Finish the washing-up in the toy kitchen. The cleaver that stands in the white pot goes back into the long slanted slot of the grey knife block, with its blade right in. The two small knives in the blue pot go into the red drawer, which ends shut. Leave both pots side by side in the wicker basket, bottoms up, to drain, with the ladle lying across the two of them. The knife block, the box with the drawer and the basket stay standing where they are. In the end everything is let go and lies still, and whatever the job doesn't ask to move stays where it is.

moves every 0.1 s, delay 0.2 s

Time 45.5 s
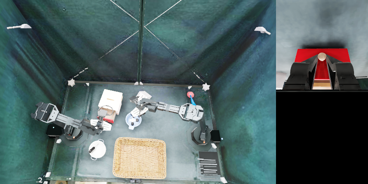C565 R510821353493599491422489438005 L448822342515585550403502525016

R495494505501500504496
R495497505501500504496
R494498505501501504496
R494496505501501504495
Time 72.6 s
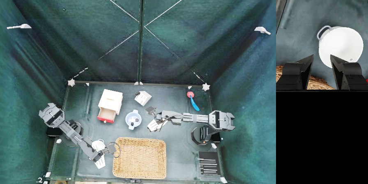C565 R537797324489599491423486438028 L447809279495600505456493589033

hold
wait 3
R496501500501500504500 L500511501
R493501501502501509500 L499522501
R489501502503502515500 L498528503
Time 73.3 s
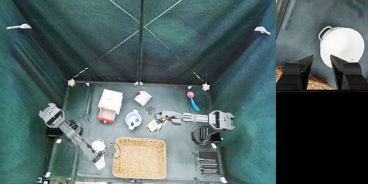C565 R536797324488599491423485438028 L447809278495600505456493590033

R487500501504502519500 L496529504
R486499501504503522500 L496526505
R486499500504503522500 L496523506
R486497499504502522527 L496515505
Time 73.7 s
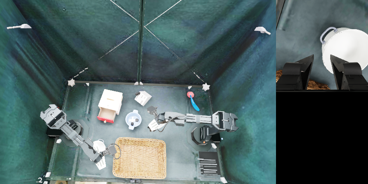C565 R532797325467594496425471440028 L447817277495600504456494590033

R487496499504502522527 L497508505
R487495499504502522516 L497505505
R488494499504502522500 L496505505
R489492499503501522500 L497504504500500501467
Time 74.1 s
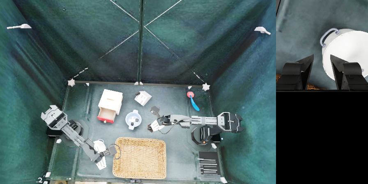C565 R528795325445584501432456441053 L447820278495600504456494590033

R490491498503501522500 L497504504500500501467
R491491498503501522500 L498502503500499500481
R492490497503501522500 L499501503
R494489497503500522500 L499501503
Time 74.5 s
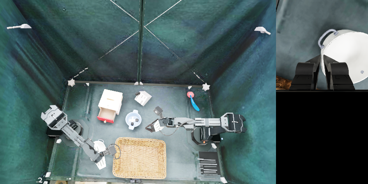C565 R523791326422563507446440441055 L446821278495600504456494590004

R496488497503500522500 L500501502
R498488497503500522500 L501487502
R499486496503500522500 L504472502501501499496
R500488496503500519500 L512461503500502495497
